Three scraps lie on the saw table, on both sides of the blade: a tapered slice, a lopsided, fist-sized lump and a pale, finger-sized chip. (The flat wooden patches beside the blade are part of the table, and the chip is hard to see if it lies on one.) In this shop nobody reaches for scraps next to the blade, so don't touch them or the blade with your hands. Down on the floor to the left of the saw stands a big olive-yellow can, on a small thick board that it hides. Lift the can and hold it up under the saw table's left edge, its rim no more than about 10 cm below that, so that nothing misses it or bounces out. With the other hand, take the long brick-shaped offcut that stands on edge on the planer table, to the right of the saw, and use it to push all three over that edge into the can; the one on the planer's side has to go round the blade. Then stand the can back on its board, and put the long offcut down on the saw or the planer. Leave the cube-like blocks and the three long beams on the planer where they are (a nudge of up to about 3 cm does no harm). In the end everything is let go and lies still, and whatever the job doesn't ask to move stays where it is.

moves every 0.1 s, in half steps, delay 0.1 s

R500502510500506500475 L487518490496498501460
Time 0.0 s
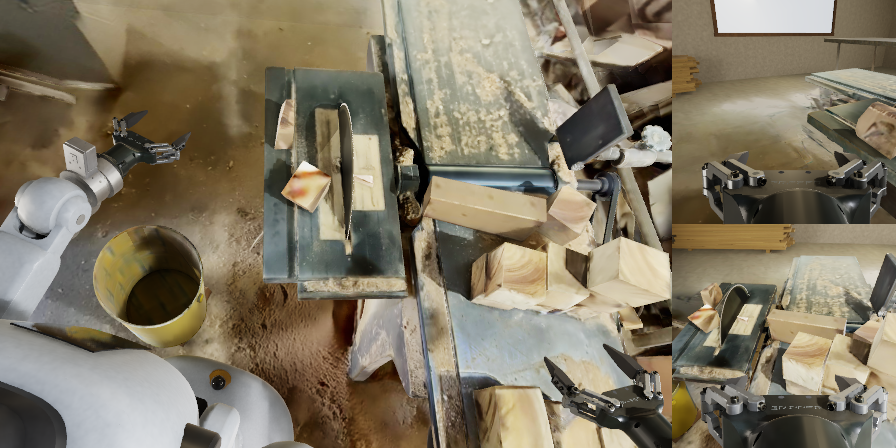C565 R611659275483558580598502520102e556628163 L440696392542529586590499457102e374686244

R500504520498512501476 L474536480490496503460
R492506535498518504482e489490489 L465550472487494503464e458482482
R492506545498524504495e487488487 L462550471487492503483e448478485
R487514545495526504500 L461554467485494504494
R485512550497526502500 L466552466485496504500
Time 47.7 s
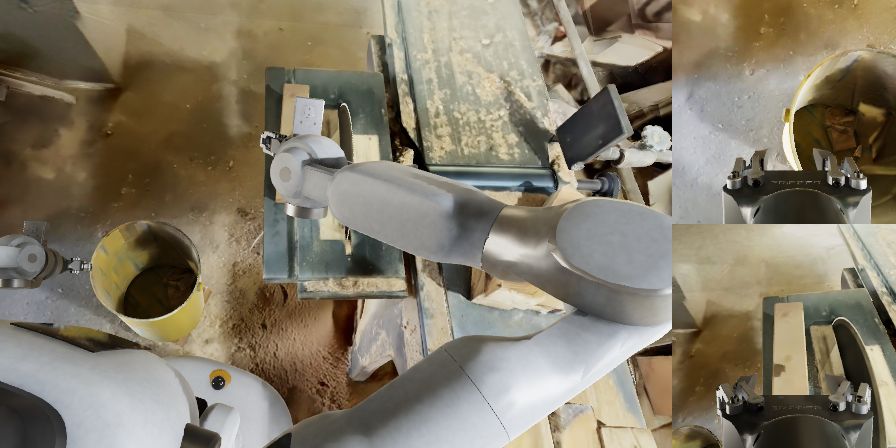C565 R505681373497574567600505500081e575582277 L370796341499596528600500506055e332645299

hold
hold
hold
hold
hold
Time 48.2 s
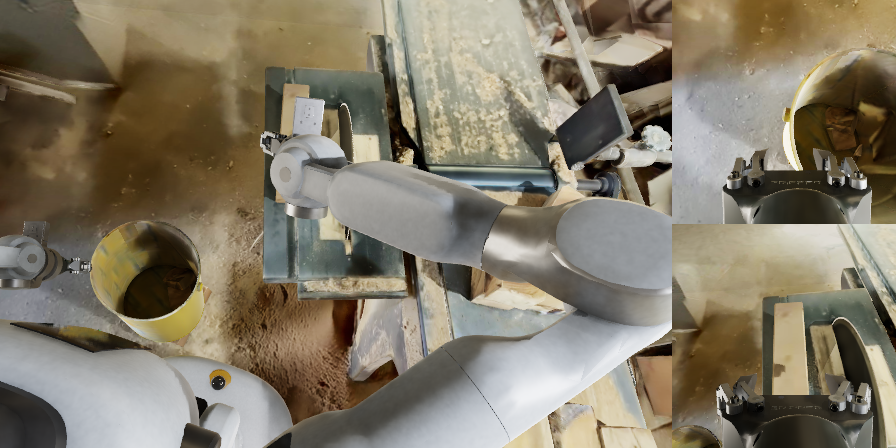C565 R505681373497574567600505500081e575582277 L370796341499596527600500505055e332645299

done
